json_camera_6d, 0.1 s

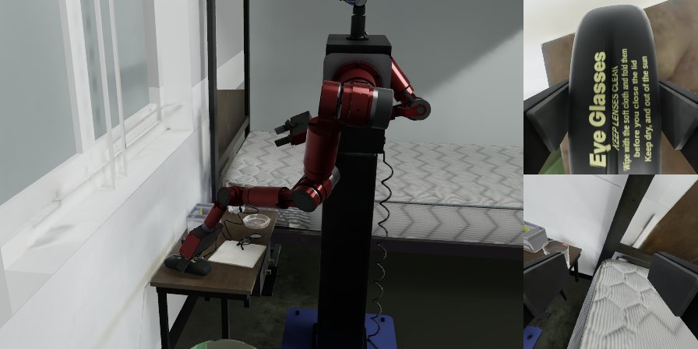R 69 -154 2299, -91 32 26, 2 -61 80, 78. L -237 281 1797, -47 78 40, 40 -22 89, 62. Camera 913, 0 -94 -34
{"right": {"position": [0.069, -0.154, 2.299], "rotation": [-0.418, -0.727, -0.545, 0.016, -0.606, 0.796], "gripper": 0.078}, "left": {"position": [-0.237, 0.281, 1.797], "rotation": [-0.785, -0.582, 0.213, 0.402, -0.217, 0.890], "gripper": 0.062}}

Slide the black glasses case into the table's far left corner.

{"right": {"position": [0.069, -0.154, 2.299], "rotation": [-0.418, -0.727, -0.545, 0.016, -0.606, 0.795], "gripper": 0.078}, "left": {"position": [-0.237, 0.284, 1.794], "rotation": [-0.791, -0.576, 0.205, 0.387, -0.212, 0.898], "gripper": 0.057}}
